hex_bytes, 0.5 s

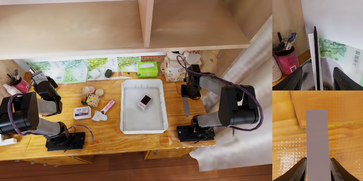R 304 814 440, -1 99 16, 99 3 -10, 28. L -535 694 480, -68 10 73, 74 6 67, 39. Camera 858, 0 86 51, 100 0 0

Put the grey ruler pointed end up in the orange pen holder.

7CE6626E49797BE8BFB5D8F3A155EC6478F290E8E6
